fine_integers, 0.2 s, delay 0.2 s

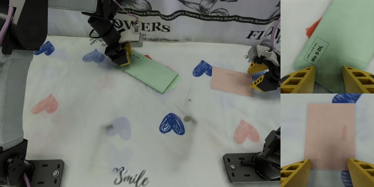R 280 -379 37, 11 51 -85, 97 -24 -2, 60. L 403 45 22, -6 -49 -87, -99 12 -1, 42. Camera -97 21 520, 56 -3 -83, -4 -100 1
28011,-37897,3664,-21537,-16674,-5939,6004,40268,4479,2181,17985,-20351,4833,4247

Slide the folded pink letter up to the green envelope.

28049,-38283,1158,-21575,-16753,-5919,5952,39919,4916,1200,18240,-20389,4375,4242
